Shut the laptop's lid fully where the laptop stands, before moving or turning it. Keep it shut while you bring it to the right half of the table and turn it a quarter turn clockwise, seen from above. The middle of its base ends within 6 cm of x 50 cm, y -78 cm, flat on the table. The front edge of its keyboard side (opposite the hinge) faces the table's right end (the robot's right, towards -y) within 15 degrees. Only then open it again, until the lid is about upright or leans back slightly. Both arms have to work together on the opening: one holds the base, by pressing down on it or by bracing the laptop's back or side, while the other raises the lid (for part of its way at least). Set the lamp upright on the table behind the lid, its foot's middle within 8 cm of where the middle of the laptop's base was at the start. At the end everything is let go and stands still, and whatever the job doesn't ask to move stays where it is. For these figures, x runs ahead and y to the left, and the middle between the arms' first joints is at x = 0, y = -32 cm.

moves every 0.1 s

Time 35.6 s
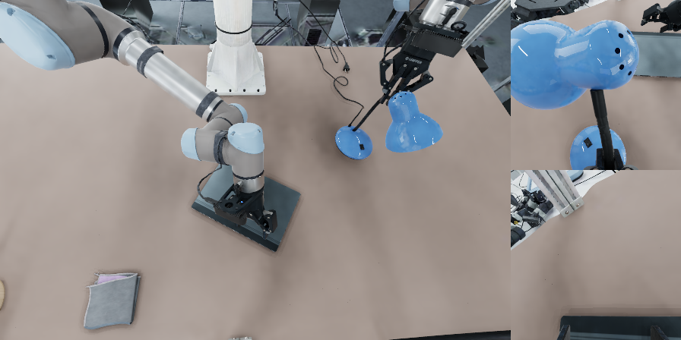C566 R499663272508585448416534542087 L588610353483591461408500539013

hold
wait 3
R501500502
R503501503500497502500
R506501505500493503500
R510502508499488505500
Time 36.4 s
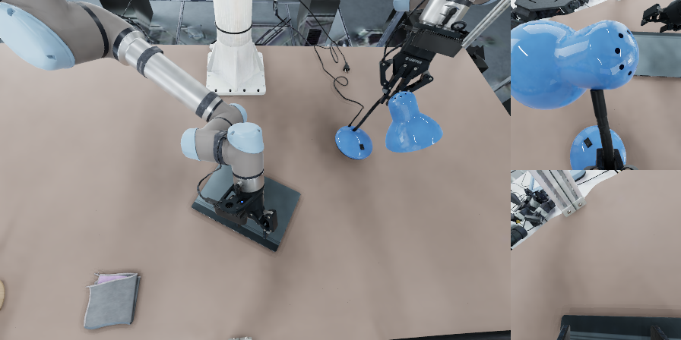C566 R499663272509585447415534540087 L588610353483591461408500539013

R515502511498482506500
R520502514497477507500
R523503517496473509500
R526503519495469510500
R528504522494465512500
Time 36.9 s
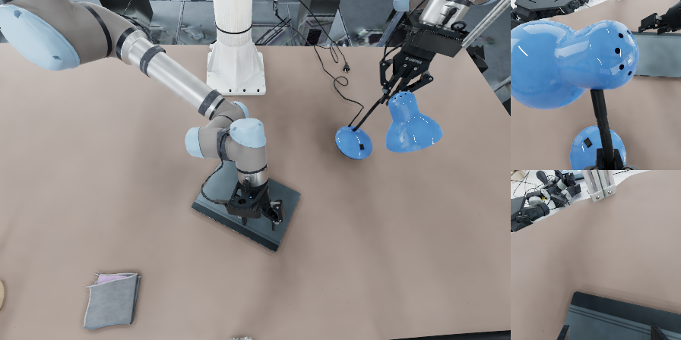C566 R505664276515584447405527517087 L588610353483591461408500539013

R530504524493462513500
R531504526491460514500
R532503527490459514500
R533503529488458515500
R533502529487457515500
